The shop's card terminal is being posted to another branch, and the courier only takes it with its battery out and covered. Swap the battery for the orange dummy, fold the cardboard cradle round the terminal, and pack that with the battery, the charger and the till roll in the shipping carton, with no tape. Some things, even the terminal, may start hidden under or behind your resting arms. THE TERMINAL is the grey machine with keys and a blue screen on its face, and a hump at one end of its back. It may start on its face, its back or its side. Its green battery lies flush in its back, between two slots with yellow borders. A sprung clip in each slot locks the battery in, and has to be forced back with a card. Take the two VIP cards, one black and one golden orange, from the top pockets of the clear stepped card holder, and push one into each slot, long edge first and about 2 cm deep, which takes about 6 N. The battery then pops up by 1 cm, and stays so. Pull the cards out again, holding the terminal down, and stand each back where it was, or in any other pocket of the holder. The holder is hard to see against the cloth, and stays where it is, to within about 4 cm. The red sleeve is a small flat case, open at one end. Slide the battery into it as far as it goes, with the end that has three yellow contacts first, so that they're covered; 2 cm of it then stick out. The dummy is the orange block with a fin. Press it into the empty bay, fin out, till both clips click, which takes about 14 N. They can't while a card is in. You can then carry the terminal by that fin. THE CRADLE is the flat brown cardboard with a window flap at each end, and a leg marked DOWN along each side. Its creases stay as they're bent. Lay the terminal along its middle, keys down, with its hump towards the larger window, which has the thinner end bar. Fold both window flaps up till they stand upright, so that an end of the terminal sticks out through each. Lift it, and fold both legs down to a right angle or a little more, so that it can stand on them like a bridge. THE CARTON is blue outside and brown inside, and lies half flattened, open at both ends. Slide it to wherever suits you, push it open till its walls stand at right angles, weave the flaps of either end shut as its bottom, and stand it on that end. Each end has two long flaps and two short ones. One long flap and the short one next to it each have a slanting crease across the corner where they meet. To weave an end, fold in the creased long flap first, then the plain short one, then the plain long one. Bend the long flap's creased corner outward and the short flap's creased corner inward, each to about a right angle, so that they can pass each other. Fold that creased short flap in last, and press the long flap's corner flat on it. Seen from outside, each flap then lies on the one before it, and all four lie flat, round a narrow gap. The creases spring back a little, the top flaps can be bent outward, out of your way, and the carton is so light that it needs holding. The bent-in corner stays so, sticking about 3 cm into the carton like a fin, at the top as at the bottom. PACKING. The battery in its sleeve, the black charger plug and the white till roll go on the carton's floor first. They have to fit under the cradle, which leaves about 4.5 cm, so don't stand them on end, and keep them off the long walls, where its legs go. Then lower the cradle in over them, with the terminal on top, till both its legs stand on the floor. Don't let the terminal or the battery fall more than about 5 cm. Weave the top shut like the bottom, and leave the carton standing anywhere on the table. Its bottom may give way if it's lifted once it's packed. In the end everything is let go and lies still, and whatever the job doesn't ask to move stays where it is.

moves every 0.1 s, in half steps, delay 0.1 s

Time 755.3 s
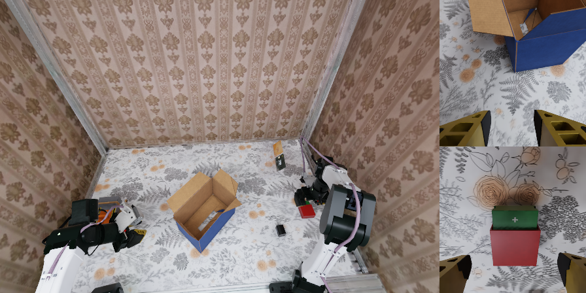C547 R594707354500600501600500508078 L431676319558570541558500419040

R500516494
R500524494
R502526494
R504526501
R503526503
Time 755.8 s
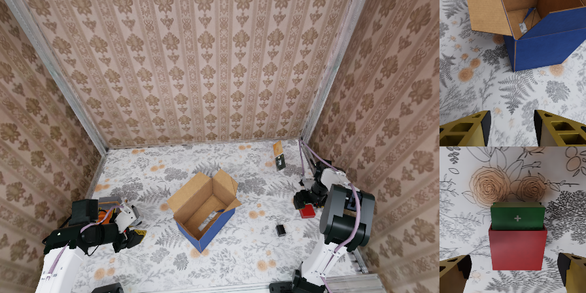C547 R593711352500600500600500508078 L431676318558570541558499419040

R505526504
R505528504
R503522503
R503520503
R503518503
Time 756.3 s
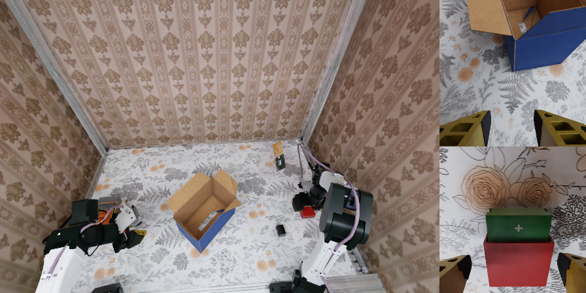C547 R594715352500600501600500508078 L431676318558571541558499419040

R504520501
R504522501
R504522501
R504518501
R504512501
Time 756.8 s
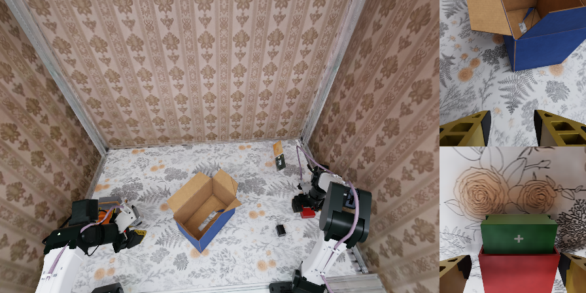C547 R594718352500600501600500508078 L431676318558571541558499419040

R502506501
R503504499
R503504499
R503504499
R503504499
R503504499
R503504499
R503504499
R503504499
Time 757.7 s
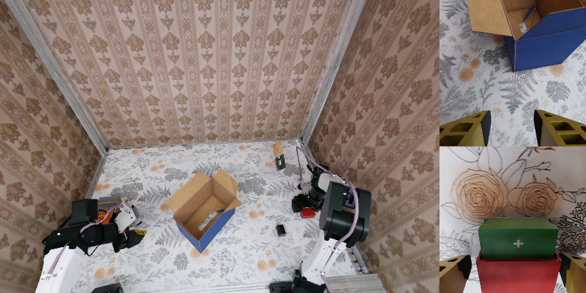C547 R594719352501600501600499508078 L431676318558570541558499419040

hold
hold
R500500500500500500495
R500500500500500500495
R500500500500500500490
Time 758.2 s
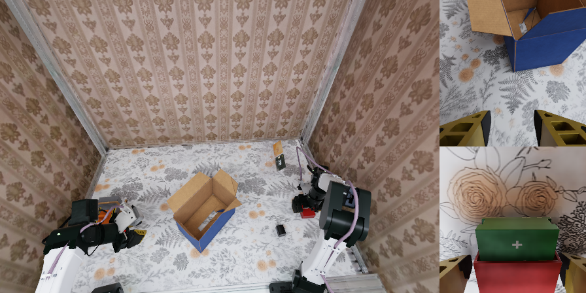C547 R594719352500600501600500508075 L431676318558570541558499419040

R500500500500500500490
R500500500500500500490
R500500500500500500490
R500500500500500500490
R500500500500500500490
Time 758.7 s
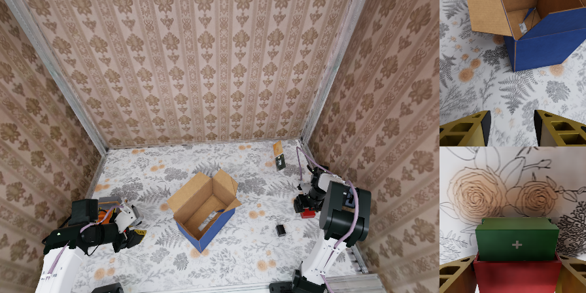C547 R594719352500600501600500508058 L431676318558570541558499419040

R500500500500500500490
R500500500500500500490
R500500500500500500495
R500500500500500500495
R500500500500500500495
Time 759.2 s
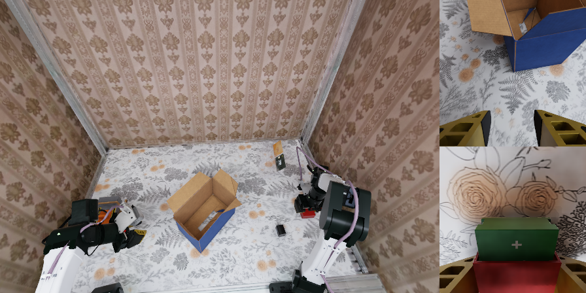C547 R594719352500600501600499508054 L431676318558570541558499419040

R500500500500500500505
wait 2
R500490500
R500480500
R500460500
R500440500
R482406498499502502500
R465378498504506501500
R433362491505512504500
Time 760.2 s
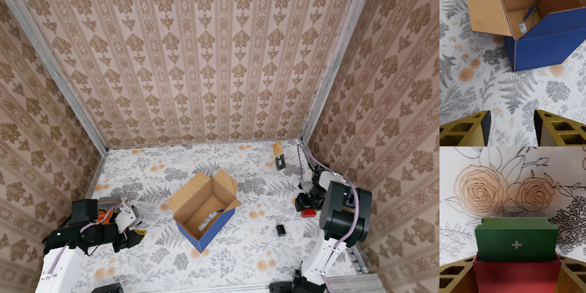C547 R594715352500600499600500507054 L431676318558570541558499419040

R404358483504516506500
R383368476503520510500
R377378469500526511500
R374386466500530513500
R370388466501532515500
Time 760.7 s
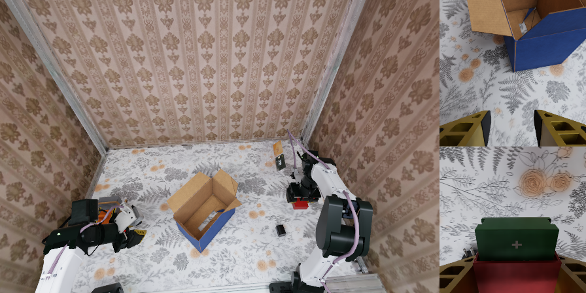C547 R577695351500600501600500499054 L431676318558570541558499419040

R380400468503530516500
R391410467503530516500
R401418467501528515500
R431434473502522513500
R431434473504522514500
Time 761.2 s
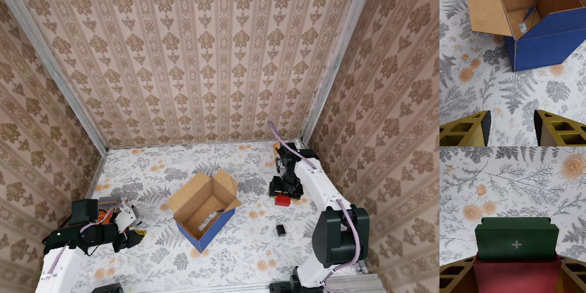C547 R557683349497600502599503486054 L431676318558570541558499419040

R425432471504522514500
R408424472505520515500
R426432476506516513500
R429436473505518515500
R426438469504520514500
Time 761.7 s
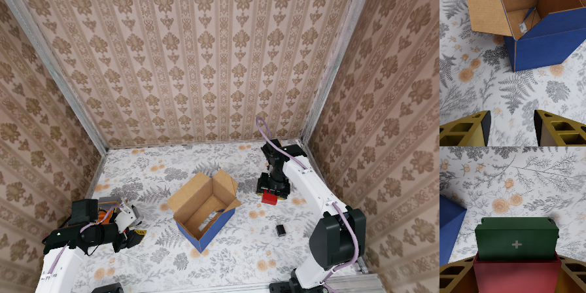C547 R544677348495600503597506477054 L431676318558570541558499419040

R409432470504520514500
R428440475504516514500
R431448473502518513500
R428456470498520512500
R413452471498522512500
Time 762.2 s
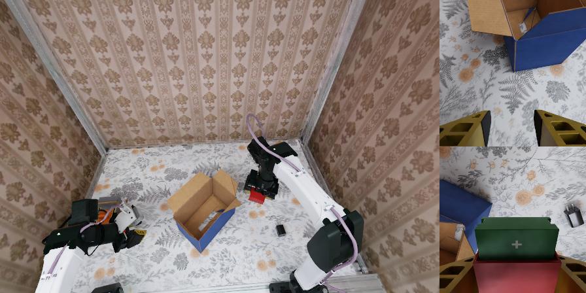C547 R533670346492599508595510469054 L431676318558570541558499419040

R430462477498516512500
R435466479497520509500
R430466475497520509500
R411460475498520512500
R430466475499516510500
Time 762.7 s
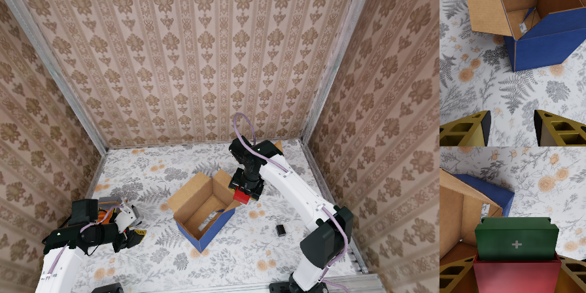C547 R516665344488599509590515460054 L431676318558570541558499419040

R437470475497518509500
R432472476497520508500
R416470474499520510500
R436474477499516508500
R442478479500520506500
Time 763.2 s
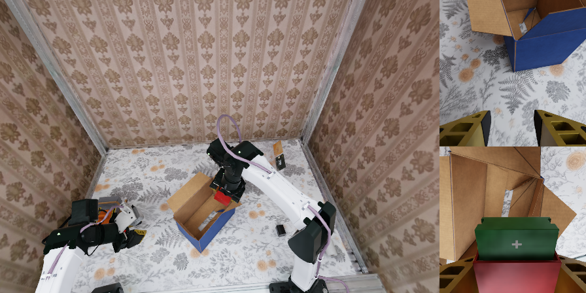C547 R501662341484598510586519452054 L431676318558570541558499419040

R436480482500522506500
R426480482502520507500
R439484480502516505500
R455488484501516503500
R464486489503514503500
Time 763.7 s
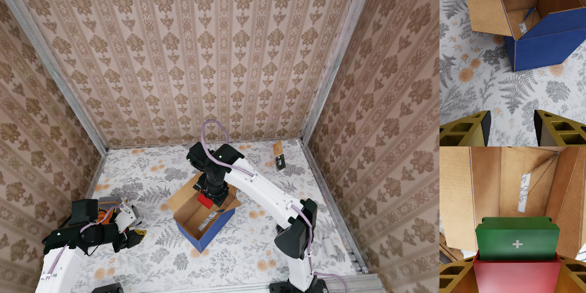C547 R487663338481598511580521444054 L431676318558570541558499419040

R465488490503512503500
R471490487503510503500
R474488489503508503500
R475484493505506504500
R476486496507504505500
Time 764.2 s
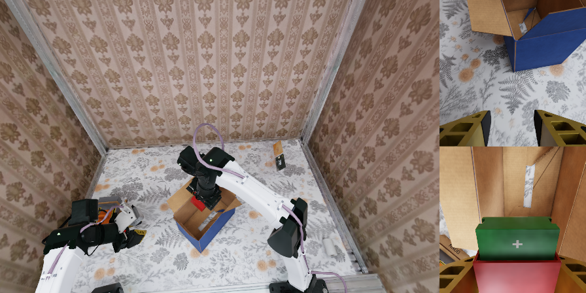C547 R482664337482598511576521438054 L431676318558570541558499419040

R479490495505504504500
R479494493505504504500
R479496495505502504500
R483494494505502504500
R486492497505500504500
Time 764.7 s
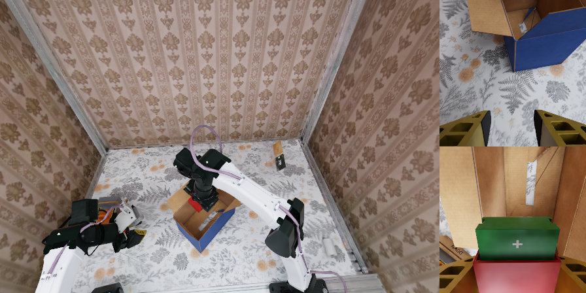C547 R480665336482598512574521436054 L431676318558570541558499419040

R488492498
R491492497
R491492497
R491492497
R491492497
R491492497
R491492497
R494494498
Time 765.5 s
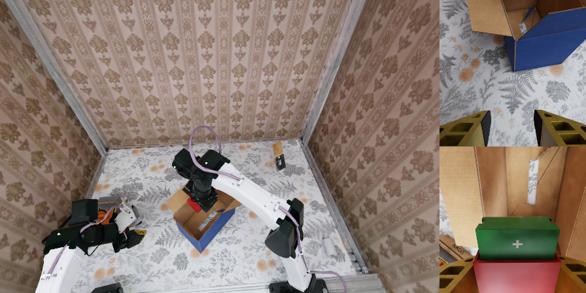C547 R479665336482597513574522437054 L431676318558570541558499419040

R496494501
R497494501
R499494502
R499494502
R499494502
R499494502
R499494502
R499494502
R499494502
R499494502
R500512500498500495500
R500530500494500492500
R500554500491500484500
R501570498486500480500
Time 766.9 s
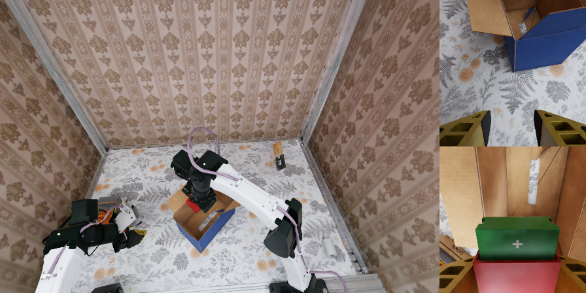C547 R478666336483598512574521437054 L431676318558570541558499419040

R503582497483500475500
R506586494482498474500
R507582492485498478500
R510578489486498480500
R507576486490498486500
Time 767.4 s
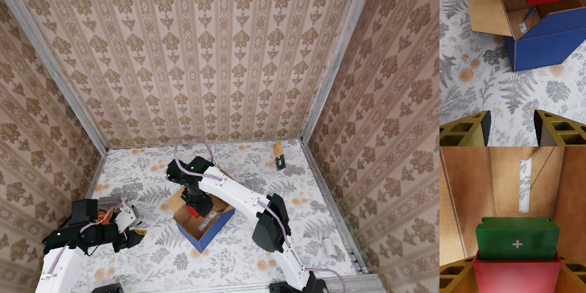C547 R477681337495600505576507435054 L431676318558570541558499419040

R503578486493498489500
R496580486496498494500
R493578489
R493576491
R490572492
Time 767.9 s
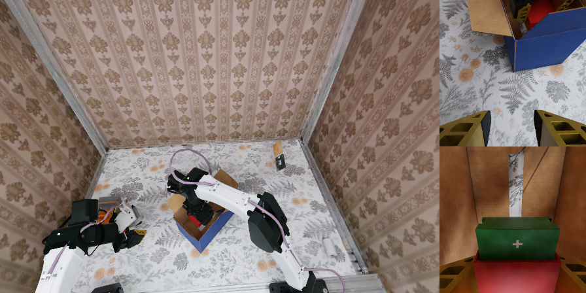C547 R477695335500600501577501436054 L431676318558570541558499419040

R488564487
R483558481
R483552477
R484550473
R493546478496502494500
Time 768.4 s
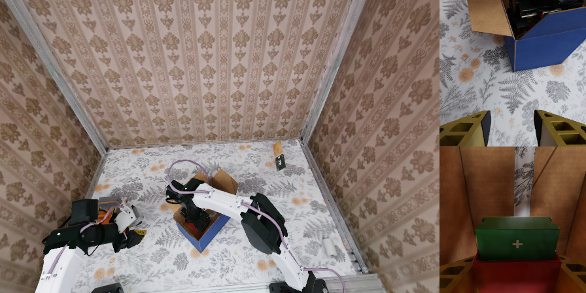C547 R473705333497600503577504437054 L431676318558570541558499419040

R500544483496504494500
R507544487496504494500
R512544489496502494500
R512536489496502492500
R512534489496500492500
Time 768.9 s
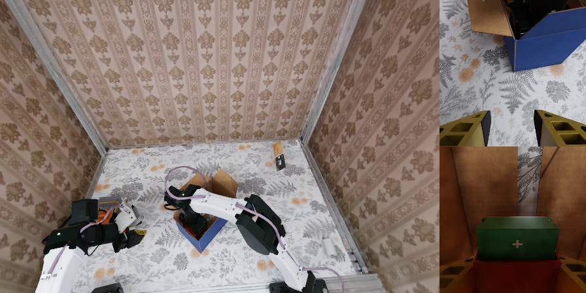C547 R471710332497600503577504436054 L431676318558570541558499419040

R512532489496500494500
R515534488496500492500
R515536488494500492500
R512536489494500492500
R515534488494500492500
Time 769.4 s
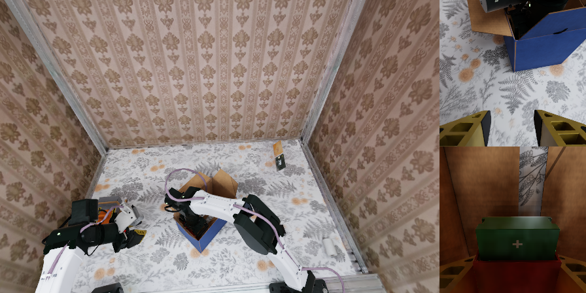C547 R471714332497600503577504436054 L431676318558570541558499418040

R515528486494500492500
R517522487496500492500
R515518486496500494500
R517518487494500492500
R515514486494500492500
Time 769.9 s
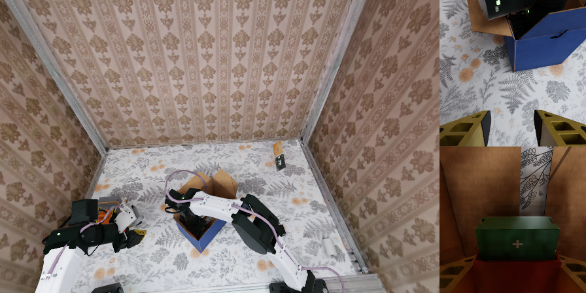C547 R471716332497600503577504436054 L431676318558570541558499418040

R515514486496500494500
R515512488496500494500
R515512486494500494500
R515510488494500492500
R515510488494500492500
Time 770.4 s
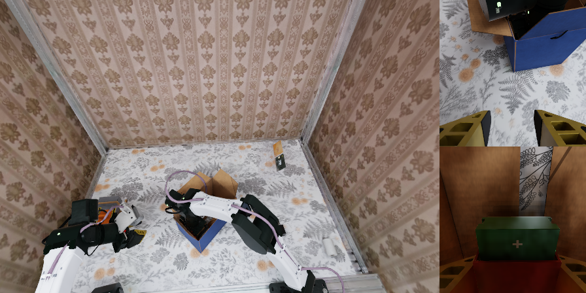C547 R471716332497600503577504436054 L431676318558570541558499418040

R515510486494500494500
R515510488494500494500
R515510488494500492500
R515510488494500492500
R515510486494500492500
R515510488494500492500
R515510488494500494500
R515510486494500494500
R515510486494500492500
R515510488494500492500
R515510488494500494500
R515510488494500494500
R515510488494500492500
R515510486494500492500
R515510488494500494500
R515510488494500492500
R515510486494500492500
R515510488494500494500
R515510488494500492500
R515510486494500492500
R515510488494500494500
R515510488494500492500
R515510488494500494500
R515510488494500494500
R515510488494500492500
R515510486494500492500
R515510488494500492500
R515510488494500494500
R515510488494500494500
R515510488494500492500
R515510486494500492500
R515510488494500494500
R515510488494500494500
R515510488494500494500
R515510486494500492500
R515510486494500492500
R515510488496500494500
R515510488496500494500
R515510488494500492500
R515510488496500494500
R515510488496500494500
R515510488496500494514
R513508488496500494512
R512508489496500494508
R512508489496500494500
R512506489496500494500
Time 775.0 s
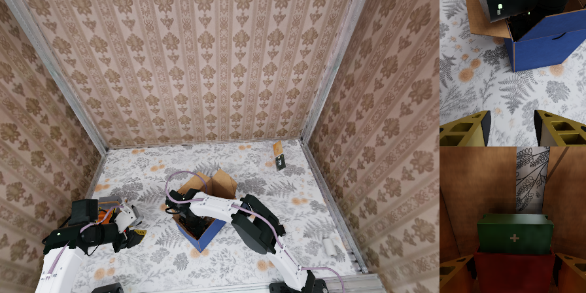C547 R471717332497600503577504436065 L431676318558570541558499418040

R512508489496500494500
R512508489496500494500
R512506489496500494500
R512508489496500494500
R512508489496500494500
R512506489496500494500
R512508489496500494500
R512508489496500494500
R512508489496500494500
R512506489496500494500
R512506489496500494500
R510506489496500494500
R512506489496500494500
R512506489496500494500
R512498489496500494500
R512488489496500494500
R512478489496500494500
R510470491
R508460494
R506454496
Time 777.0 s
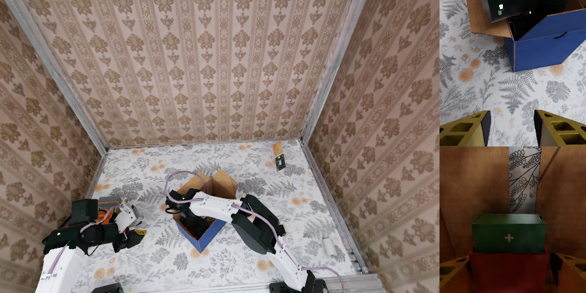C547 R472716331499600502577502436065 L431676318558570541558499418040

R511448500
R514444503
R523430512
R529416521
R531398521
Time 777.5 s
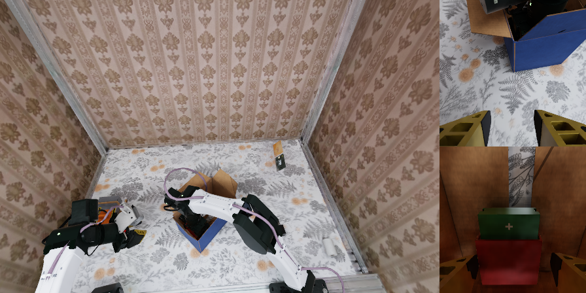C547 R472713331501600501577500436065 L431676318558570541558499418040

R531382521
R529370514
R529364508
R531360503504496506500
R534356501506496508500
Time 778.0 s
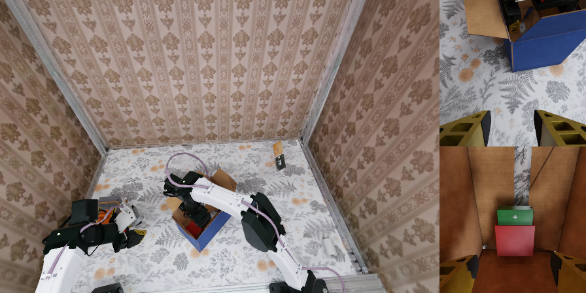C547 R474696336500600502576501435065 L431676318558570541558499418040

R534344499514498520500
R528330499521498531500
R542338496525488530500
R548350496529480527500
R561392494531468515500
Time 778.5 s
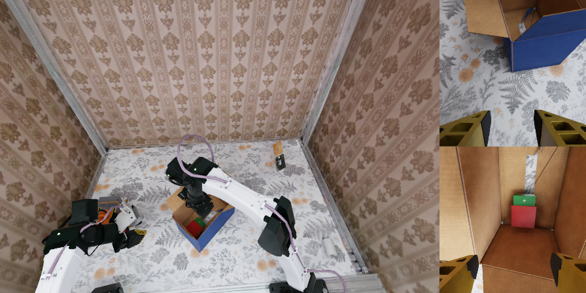C547 R476671336485598511576519438065 L431676318558570541558499418040

R572434494530460504500
R571462498530454498500
R564468506534450501500
R558466510538448505500
R558464510540446506500
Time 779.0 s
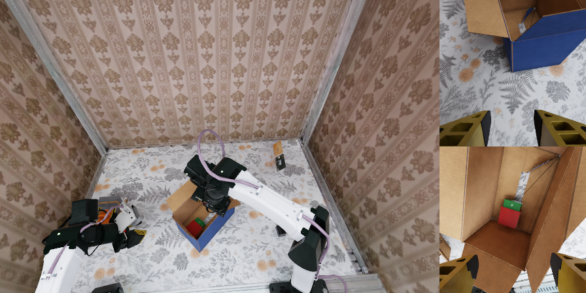C547 R490664332482596519588525460065 L431676318558570541558499418040

R554462511542446508500
R551466512542446508500
R552472510542446507500
R550474509542446507500
R549476507542444507500
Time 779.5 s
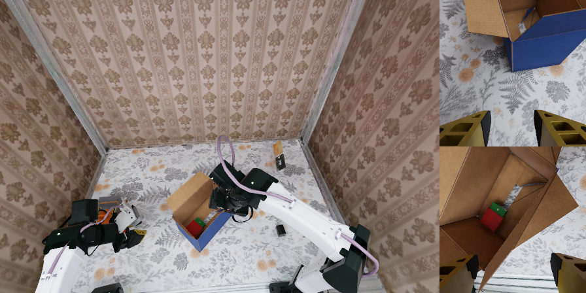C547 R503663330475593528596528493065 L431676318558570541558499418040

R545478505542442508500
R542480502540440508500
R538482501539440510500
R535484498539438510500
R536486496539436510500
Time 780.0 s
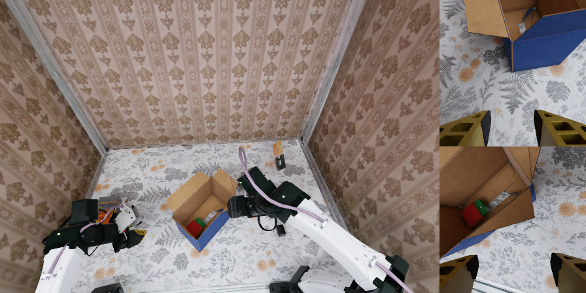C547 R518665329468588536594524525065 L431676318558570541558499418040

R532488494541434510500
R530490494541434510500
R529494491541432510500
R529494491541430510500
R527498489543428509500
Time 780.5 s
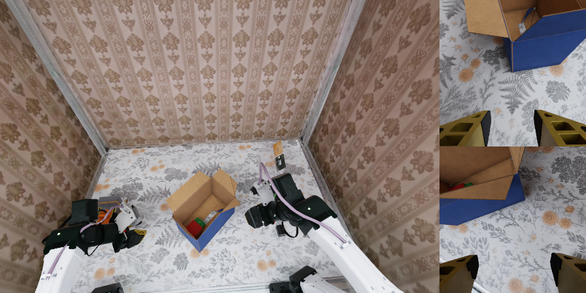C547 R531670328459583537583518553065 L431676318558570541558499418040

R526502486545426510500
R526512482545426510500
R524520479543426509500
R531522473528448504500
R538520471513472500500
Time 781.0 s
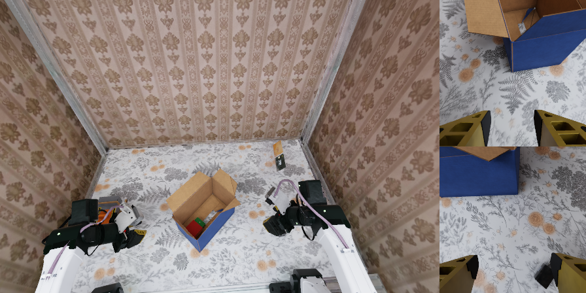C547 R542676328449578536566508575065 L431676318558570541558499418040

R524510475506484502500
R530514475496500501500
R542520472485510499500
R536516477487512502500
R545520476482516496500
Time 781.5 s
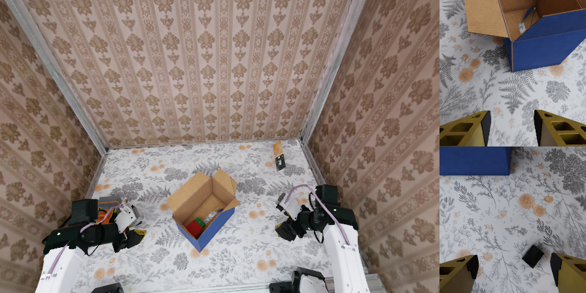C547 R554681325453581536565505576065 L431676318558570541558499418040

R554524475482522491500
R546518478486518493500
R550522478484520492500
R557526476480524491500
R545520480484520492500
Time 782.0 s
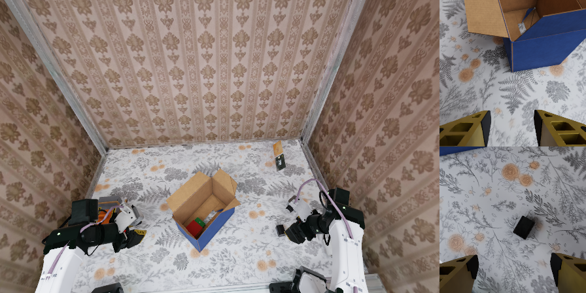C547 R565686322464587532577509563065 L431676318558570541558499418040

R550522478482520491500
R557524478481524489500
R549520481484522492500
R554520481482524490500
R564522482481528487500
